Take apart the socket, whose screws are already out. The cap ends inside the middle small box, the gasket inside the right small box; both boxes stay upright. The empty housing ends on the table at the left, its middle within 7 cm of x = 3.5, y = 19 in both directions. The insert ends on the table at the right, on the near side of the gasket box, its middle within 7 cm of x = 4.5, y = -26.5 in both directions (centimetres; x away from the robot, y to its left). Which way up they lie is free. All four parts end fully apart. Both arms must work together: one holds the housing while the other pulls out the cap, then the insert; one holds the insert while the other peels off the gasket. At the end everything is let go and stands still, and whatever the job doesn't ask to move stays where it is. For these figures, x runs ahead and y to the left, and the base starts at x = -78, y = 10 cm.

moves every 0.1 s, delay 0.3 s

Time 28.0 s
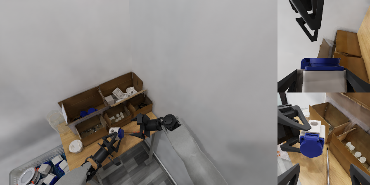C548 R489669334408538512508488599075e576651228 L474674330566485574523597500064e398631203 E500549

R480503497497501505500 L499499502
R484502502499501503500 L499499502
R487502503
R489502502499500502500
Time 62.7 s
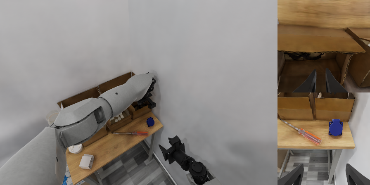C548 R534682323451542577584499554063e594645179 L501683387477597502421483441014e454602300 E500549

L494523501
L497515500
L498513499
L497513500
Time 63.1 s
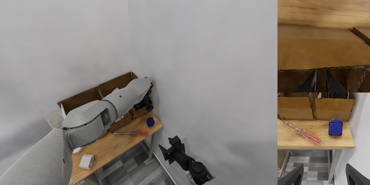C548 R534682323451542577584499554063e594645179 L498692389477597502422482441014e459604299 E500549

L497510500
L497510499
L497510500
L497509499
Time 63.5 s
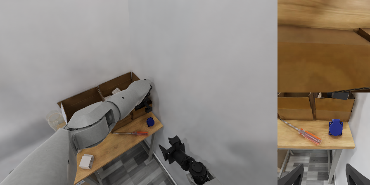C548 R534682323451542577584499554063e594645179 L498696389477597502422482441014e462605299 E500549

L498509498
L497510499
L497510500
L499507499
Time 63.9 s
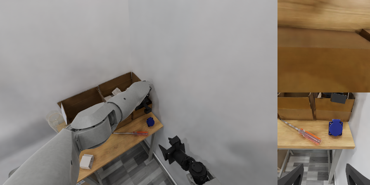C548 R534682323451542577584499554063e594645179 L497699389477597502422482441014e464605299 E500549

L500504498
L499502499
L499502499
L499502499
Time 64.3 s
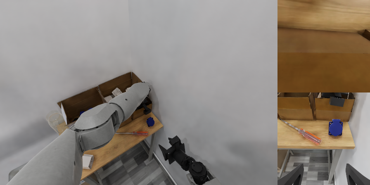C548 R534682323451542577584499554063e594645179 L496701389477597502422482440014e466606298 E500549

L499502499
L499502499
hold
hold
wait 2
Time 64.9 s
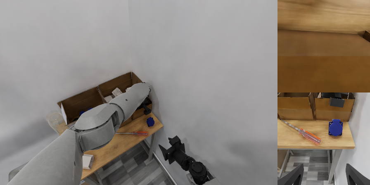C548 R534682323451542577584499554063e594645179 L496702389476597502422482441014e466606298 E500549

L501502499
L501504499
L500506499
L499506499
L501504499
L501503499
L500503499
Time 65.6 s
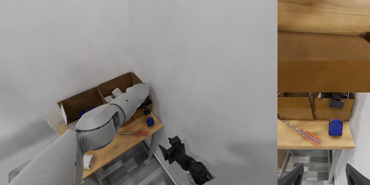C548 R534682323451542577584499554063e594645179 L496703389476597502422482441014e467606298 E500549

L499504499
L499504499
L499503500
L500503500
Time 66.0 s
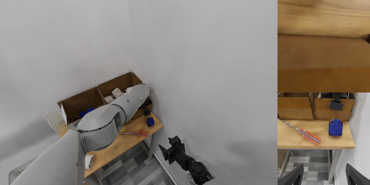C548 R534682323451542577584499554063e594645179 L496705389477597502422482441014e469606297 E500549

L499503500
L500500500
L500500500
hold
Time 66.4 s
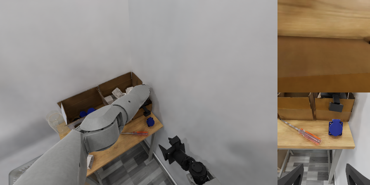C548 R534682323451542577584499554063e594645179 L496706389477597502421482441014e470607297 E500549

hold
L499500500500500500495
L499500500500500500495
L499500500500500500495
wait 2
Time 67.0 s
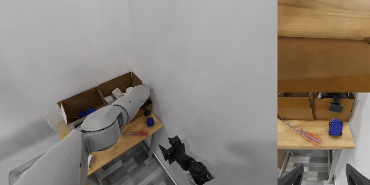C548 R534682323451542577584499554063e594645179 L496706389477597502421482441008e471607297 E500549

hold
hold
hold
hold
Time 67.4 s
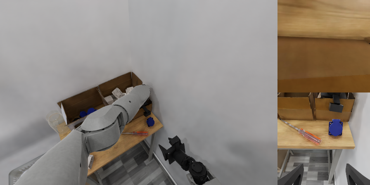C548 R534682323451542577584499554063e594645179 L496706389477597502421482441005e471607297 E500549

hold
hold
hold
L501500500500500500495
L500500500500500500495
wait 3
L501500500500500500507
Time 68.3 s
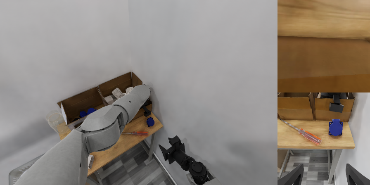C548 R534682323451542577584499554063e594645179 L496706389477597502421482441000e471607297 E500549

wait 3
L500495500
L500491500
L501487500
L500484501
L501481501
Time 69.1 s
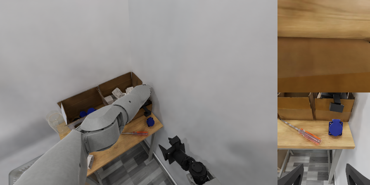C548 R534682323451542577584499554063e594645179 L497705388476597502421482442000e470607297 E500549

L504479501
L507475501
L507473501
L506473501
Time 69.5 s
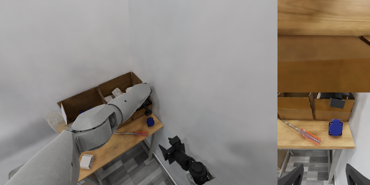C548 R534682323451542577584499554063e594645179 L498700387476597501421481442000e463606298 E500549

L505472501
L503482501
L501492502
L499498502
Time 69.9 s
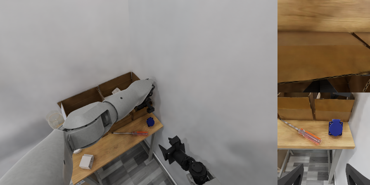C548 R534682323451542577584499554063e594645179 L501689386476597501421481442000e457604299 E500549

L499499501
hold
L500483500499499498520
L500467499499499495520
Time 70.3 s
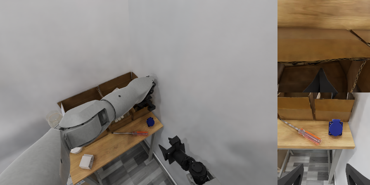C548 R534682323451542577584499554063e594645179 L502687386477597502421482442000e454603300 E500549

L499457501500500494513
L496454503501499495500
L496473502
L498491501
hold
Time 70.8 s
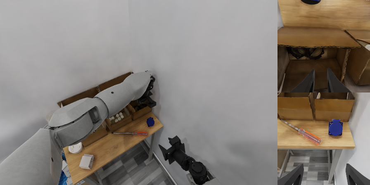C548 R534682323451542577584499554063e594645179 L502675385482598500420486441018e448601300 E500549

L502502498
L502501499
hold
hold
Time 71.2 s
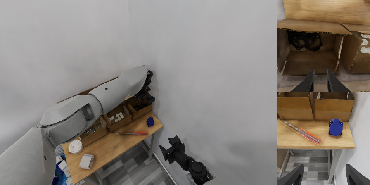C548 R534682323451542577584499554063e594645179 L501670386484599500421487440018e445599301 E500549

hold
L500513500501497502496
L499526500501494504500
L500534498501494505500
L501534496501495504500
L499528499501497502500
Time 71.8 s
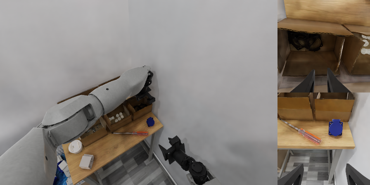C548 R534682323451542577584499554063e594645179 L500672387482598501423487438017e446600301 E500549

L497523502
L494521503
L493520503
L494520502
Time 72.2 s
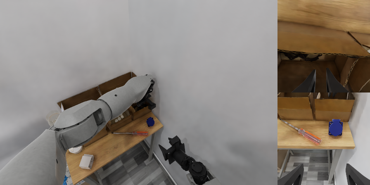C548 R534682323451542577584499554063e594645179 L501686386478598501427484433015e453604299 E500549

L492521502
L491517501
L488514498
L495511501
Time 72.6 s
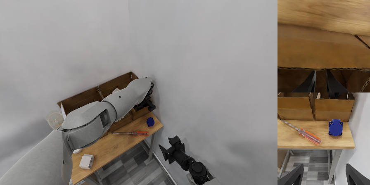C548 R534682323451542577584499554063e594645179 L501691388479598502427486434015e458605299 E500549

L497507502
L500506501
L499507501
L497508501
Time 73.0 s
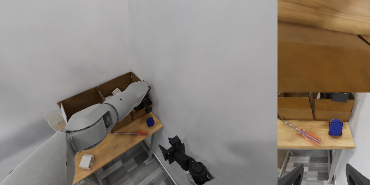C548 R534682323451542577584499554063e594645179 L496698388478597501428484432015e460606298 E500549

L497508500
L498507500
L499507500
L499505500
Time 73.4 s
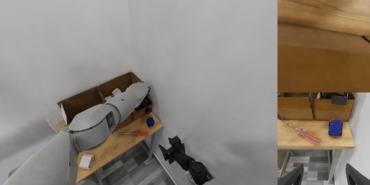C548 R534682323451542577584499554063e594645179 L496700388478598501428485432015e463607298 E500549

L500503500
hold
hold
hold
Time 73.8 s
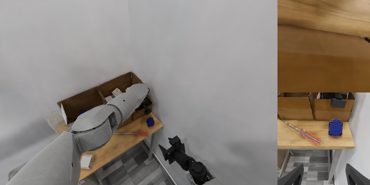C548 R534682323451542577584499554063e594645179 L495702388478598501428484432015e464607297 E500549

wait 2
L498502500
L496505500
L497506500
L499506499
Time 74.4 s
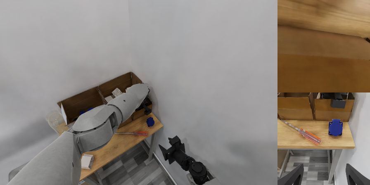C548 R534682323451542577584499554063e594645179 L495703388478598501428485433015e465607297 E500549

L500500500
L500500500
hold
hold
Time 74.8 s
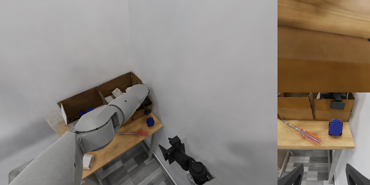C548 R534682323451542577584499554063e594645179 L495704388478598501427485433015e466607297 E500549

hold
hold
L499500501
L499502500
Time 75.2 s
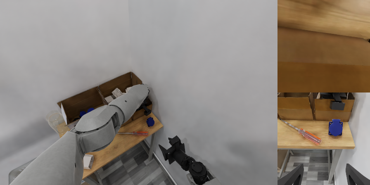C548 R534682323451542577584499554063e594645179 L495704388478598501427484433015e467607297 E500549

L498503500
L498503500
L499502500
L499503500
L498503500
L498503500
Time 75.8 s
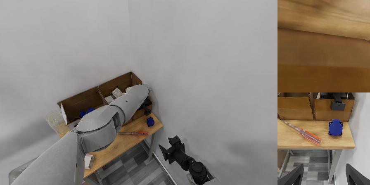C548 R534682323451542577584499554063e594645179 L496705388478598501427485433015e468607297 E500549

L498503500
L497504500
L500500500
L500500500
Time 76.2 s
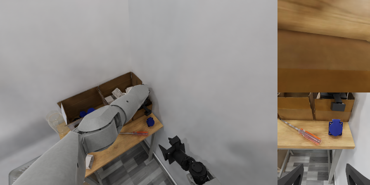C548 R534682323451542577584499554063e594645179 L496705388478598501427485433015e469607297 E500549

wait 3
L499498500
L499496500502500500500
L498496500
L495498498502500501500
L495500497
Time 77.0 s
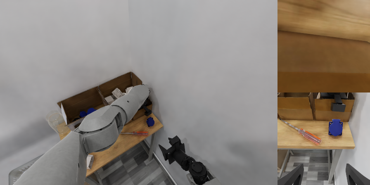C548 R534682323451542577584499554063e594645179 L496705389478598502427485433015e469607297 E500549

L498501497
L498501498
hold
hold
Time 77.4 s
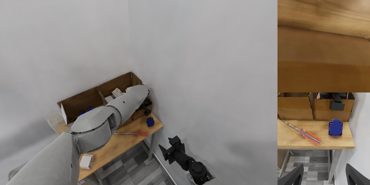C548 R534682323451542577584499554063e594645179 L494704389477597504427486433015e463608297 E500549

L502501499
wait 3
L500502499
L501503500
L501503500
L501503500
L501503500
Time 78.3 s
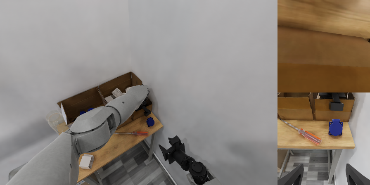C548 R534682323451542577584499554063e594645179 L494704388477597504427486433015e463608297 E500549

L501502500
L501502500
L501502500
L501502500
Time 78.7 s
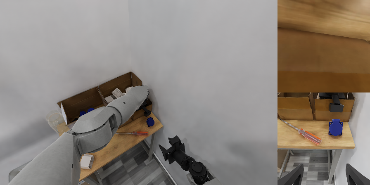C548 R534682323451542577584499554063e594645179 L494706388477597504428486432015e464608297 E500549

L501502500
L501503500
L501503500
L500500500
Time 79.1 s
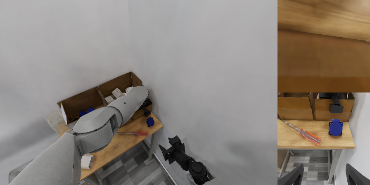C548 R534682323451542577584499554063e594645179 L494706388477597504428486432015e465608296 E500549

L500500500500500500500
hold
hold
hold
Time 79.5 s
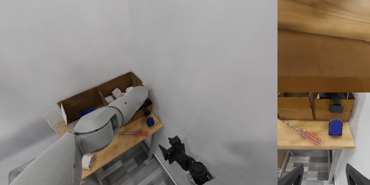C548 R534682323451542577584499554063e594645179 L495706388477597504428485433015e465608296 E500549

hold
L499500500500500500495
L499500500500500500495
L500500500500500500495
L501500500500500500495
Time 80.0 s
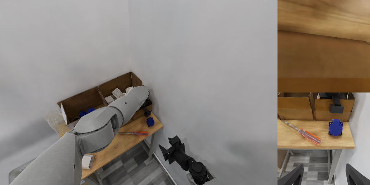C548 R534682323451542577584499554063e594645179 L495706388477597504428485433014e466608296 E500549

L500500500500500500495
hold
hold
hold
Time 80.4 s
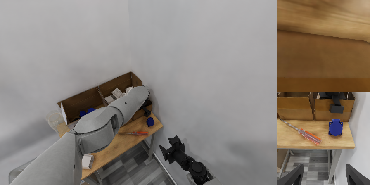C548 R534682323451542577584499554063e594645179 L495706388477597504428485433001e466608296 E500549

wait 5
L501498500
L502496500
L503492501
L502489502
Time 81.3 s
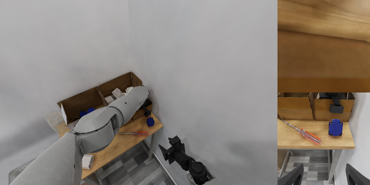C548 R534682323451542577584499554063e594645179 L495706388477597504428485433001e465608296 E500549

L501486502
L502484502
L502482503
L502482504
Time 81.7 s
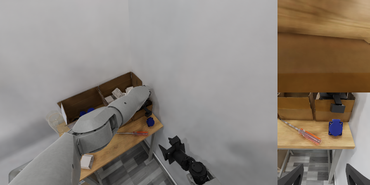C548 R534682323451542577584499554063e594645179 L496704387476597503427484433001e464608297 E500549

L501488504
L499494503
L499497502
L499498502
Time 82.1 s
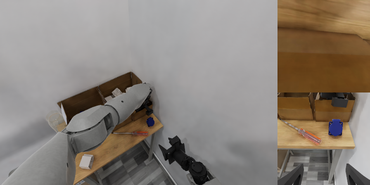C548 R534682323451542577584499554063e594645179 L497699387476597503427484433001e460607297 E500549

L500498502
L500498501
L500498501
L500498502
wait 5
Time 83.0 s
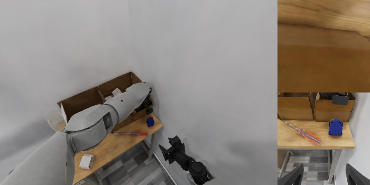C548 R534682323451542577584499554063e594645179 L497698387476597504427485433001e459607298 E500549

L499505499
L498509499501501499500
L498512499
L498512498
L498510497
L498509497
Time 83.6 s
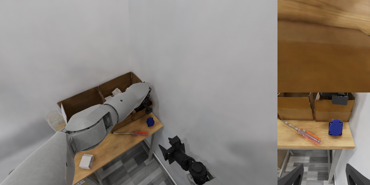C548 R534682323451542577584499554063e594645179 L497699388478597505427487433001e459607298 E500549

L499509498
L500508498
L498509497
L497510496
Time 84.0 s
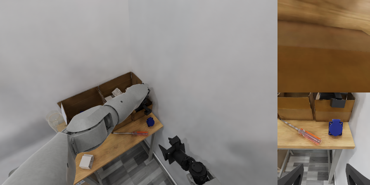C548 R534682323451542577584499554063e594645179 L496702389478597505427487432001e461608297 E500549

L497509496
L498508496
L498506497
L498504498
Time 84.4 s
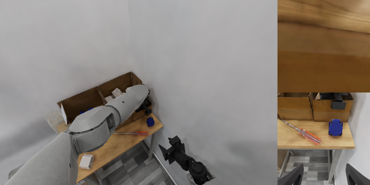C548 R534682323451542577584499554063e594645179 L496703389478597505427487433001e462608297 E500549

L500503499
L500502499
L500502498
L500502499
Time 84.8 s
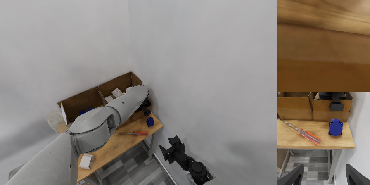C548 R534682323451542577584499554063e594645179 L495705388478597505428487432001e462608297 E500549

hold
hold
L500500500500500500511
L500500500500500500511
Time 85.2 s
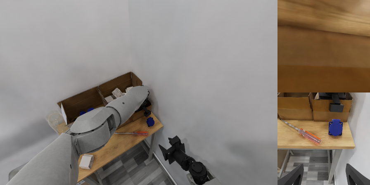C548 R534682323451542577584499554063e594645179 L495705388477597505427487433001e462608296 E500549

L500500500500500500508
hold
hold
hold
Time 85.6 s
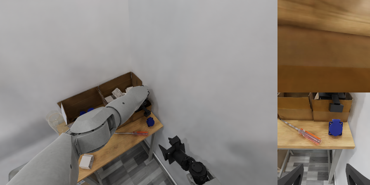C548 R534682323451542577584499554063e594645179 L495705388477597505427486433010e463608296 E500549

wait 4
L500496501500502500500
L500492502500505500500
L502487503500506500500
L499485504501506500500
L500480504502505499500
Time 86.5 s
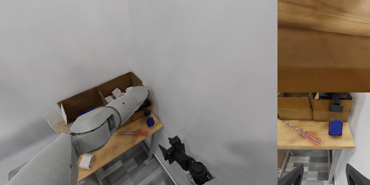C548 R534682323451542577584499554063e594645179 L496705388478597505426487435011e462608296 E500549

L503477502502504499500
L505475499502502500500
L508473498503502499500
L510467496505502499500
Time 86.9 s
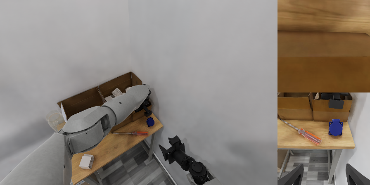C548 R534682323451542577584499554063e594645179 L498700387479598507420487441011e456608297 E500549

L509461495506502500500
L506456492509502502500
L506453490513503504500
L507465482515505505540
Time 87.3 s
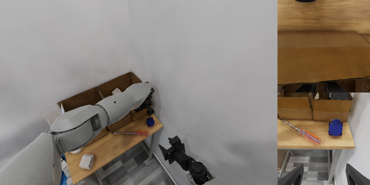C548 R534682323451542577584499554063e594645179 L503688383480597513418490444011e445605297 E500549

L507478475516506505540
L503491481509504503529
L501497481508503503510
L501495483510503504500
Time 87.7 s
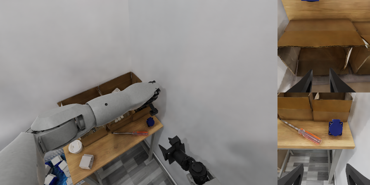C548 R534682323451542577584499554063e594645179 L506673379476592532415496447034e435603296 E500549

L504492480510504504500
L502496488505502502500
L502496492505502501500
L501496492505501501500
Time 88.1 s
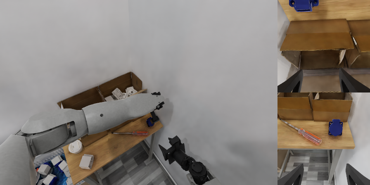C548 R534682323451542577584499554063e594645179 L507671370473584547412498453053e429603294 E500549

L501495491505501502500
L501497492504501502500
L502497494504502501500
L501497494504501501500
